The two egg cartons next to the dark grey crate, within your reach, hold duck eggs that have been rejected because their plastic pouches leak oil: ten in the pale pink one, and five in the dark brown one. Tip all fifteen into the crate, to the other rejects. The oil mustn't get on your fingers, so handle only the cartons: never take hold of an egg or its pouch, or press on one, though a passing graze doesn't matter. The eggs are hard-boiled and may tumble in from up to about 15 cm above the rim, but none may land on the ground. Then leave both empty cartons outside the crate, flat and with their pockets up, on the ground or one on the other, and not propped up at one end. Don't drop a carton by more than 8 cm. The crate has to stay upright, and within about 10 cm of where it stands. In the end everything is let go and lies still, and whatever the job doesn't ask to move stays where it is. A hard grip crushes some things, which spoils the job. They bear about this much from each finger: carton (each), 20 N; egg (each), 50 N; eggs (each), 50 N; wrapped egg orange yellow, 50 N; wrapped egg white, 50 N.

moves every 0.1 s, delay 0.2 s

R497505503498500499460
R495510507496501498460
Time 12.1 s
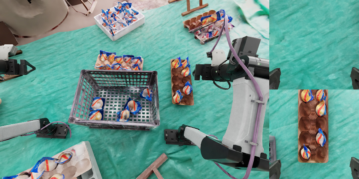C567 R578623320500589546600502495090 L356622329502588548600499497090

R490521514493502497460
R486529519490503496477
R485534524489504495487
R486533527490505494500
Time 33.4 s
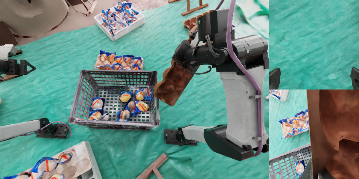C567 R537601326472580554580550468003 L356622329502588547600499497090

R523539512490493486500
R522540512491493486500
R522539512492494486500
R519527509495496489500
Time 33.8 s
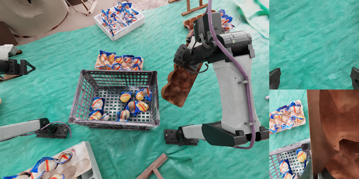C567 R542614329477588541588537469003 L356622329502588547600499497090

R519525512497496489500
R520528515497496488500
R522536516495496487500
R519528515497498489500
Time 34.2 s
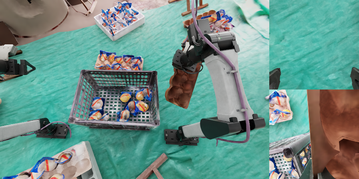C567 R545625331482594530592527472003 L356622329502588547600499497090

R519529514497498489500
R520529514498497488500
R522536515496497487500
R520529513497498489500
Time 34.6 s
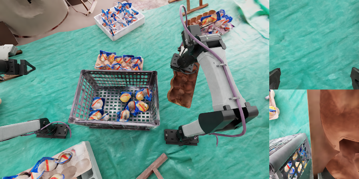C567 R548635333487597522595518474003 L356622329502588547600499497090

R519529514497498489500
R520530513497497489500
R521537513495497488500
R519530510496498489500
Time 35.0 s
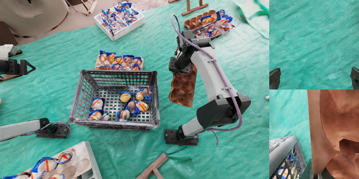C567 R550647336495599515597509478003 L356622329502588547600499497090

R519531511497498489500
R519531511497497489500
R520538511496497488500
R519531509496498489500
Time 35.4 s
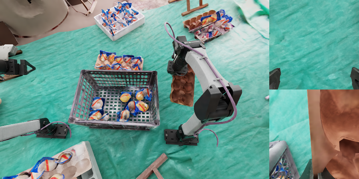C567 R553658338501600509598501481003 L356622329502588547600499497090

R519531508497498489500
R519531509498497489500
R519538509496497488500
R517531507496498489500
